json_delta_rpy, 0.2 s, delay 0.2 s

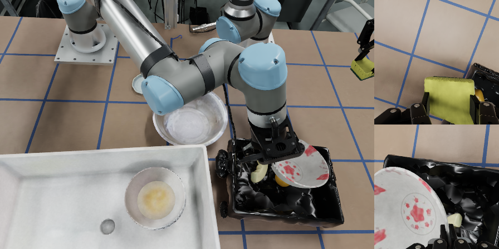R 642 271 227, 19 35 -92, 15 -93 -33, 6. L 436 507 366, -1 0 -100, 94 35 -1, 47. Camera 870 18 798, -50 6 -86, 1 100 6

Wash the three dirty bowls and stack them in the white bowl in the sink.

{"right": {"position": {"x": 3.6, "y": 2.4, "z": 4.9}, "rotation": {"roll": -3.9, "pitch": -6.0, "yaw": 4.0}, "grip": 0.00}, "left": {"grip": 0.08}}
